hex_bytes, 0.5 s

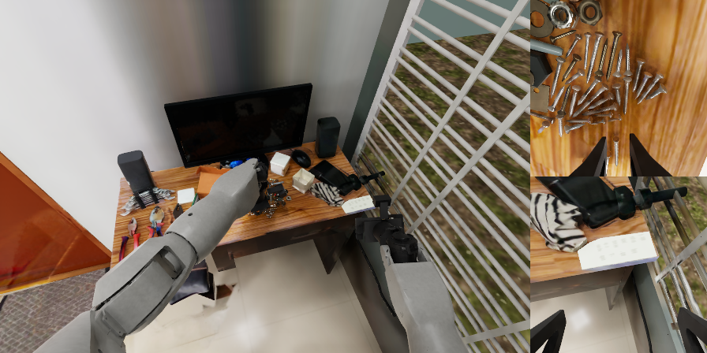R 340 734 423, 6 63 77, 99 -12 2, 89. L -32 805 500, 0 100 0, 31 0 -95, 17. Base. Camera 826, 0 77 63, 100 0 0

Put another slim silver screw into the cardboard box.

8008008008008008000327FC81A8647F37F5807CBF800800800
